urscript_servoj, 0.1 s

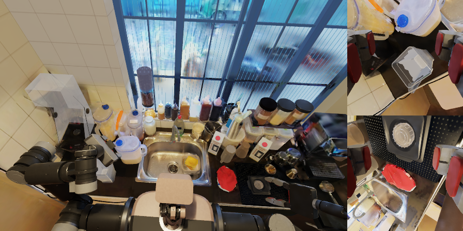R joints 1 -32 144 80 -38 58 12, 269 -600 115, 49 37 -79, -85 0 -53, 106. L joints -74 67 0 -102 -131 108 -36, 338 355 392, 52 18 -84, -56 -66 -49, 106. Camera -116 4 1222, 65 2 -76, 6 -100 2
servoj([0.0180, -0.5590, 2.5084, 1.4030, -0.6555, 1.0110, 0.2130]) # right
rq_move(0) # right
servoj([-1.2994, 1.1610, 0.0019, -1.7855, -2.2794, 1.8814, -0.6225]) # left
rq_move(0) # left

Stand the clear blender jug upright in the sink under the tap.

rq_move(1) # right
